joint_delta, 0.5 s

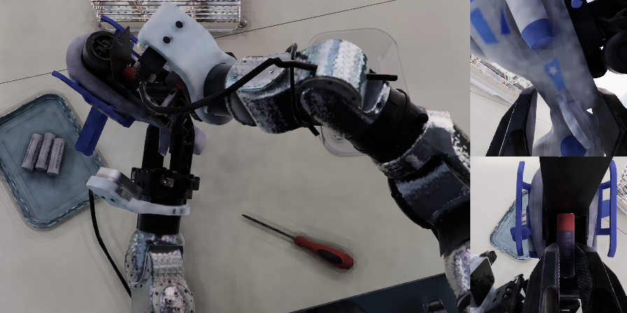R joints -73 -19 32 13 74 64 -15, 368 78 169, 50 64 -58, 73 -67 -11, 13. L joints -7 -5 -2 10 -42 -7 -31, 351 65 115, 89 -31 34, -46 -58 67, 40. Camera 87 50 700, 33 -7 -94, -22 -98 0

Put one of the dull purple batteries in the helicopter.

R499500501502498498501515 L500500500499500501501460
